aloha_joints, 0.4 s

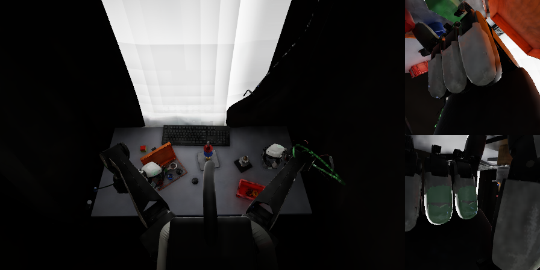R joints -100 -59 97 -4 75 -17, 390 -368 28, -31 58 -75, -88 -47 1, 29, tips 37 97 76, 40 45 84, 18 74 8, 34 71 -5, 48 69 -18. L joints 102 -53 58 -2 -81 45, 257 270 20, -33 -59 -74, 86 -51 2, 29, tips 29 -96 89, 32 -45 95, 16 -73 20, 28 -76 2, 48 -71 -4. Camera -169 15 1170, 55 1 -83, 2 -100 0
[1.773, -0.933, 1.019, -0.033, -1.416, 0.781, 0.30, 0.029, -0.096, 0.089, 0.032, -0.045, 0.095, 0.016, -0.073, 0.020, 0.028, -0.076, 0.002, 0.048, -0.071, -0.004, -1.749, -1.026, 1.686, -0.070, 1.316, -0.296, 0.31, 0.037, 0.097, 0.076, 0.040, 0.045, 0.084, 0.018, 0.074, 0.008, 0.034, 0.071, -0.005, 0.048, 0.069, -0.018]

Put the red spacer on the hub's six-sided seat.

[1.773, -0.937, 1.020, -0.035, -1.411, 0.783, 0.19, 0.029, -0.097, 0.089, 0.032, -0.045, 0.095, 0.016, -0.073, 0.020, 0.028, -0.076, 0.002, 0.048, -0.071, -0.004, -1.738, -1.070, 1.722, -0.068, 1.312, -0.303, 0.16, 0.037, 0.097, 0.076, 0.040, 0.045, 0.084, 0.018, 0.074, 0.008, 0.034, 0.071, -0.005, 0.048, 0.069, -0.018]
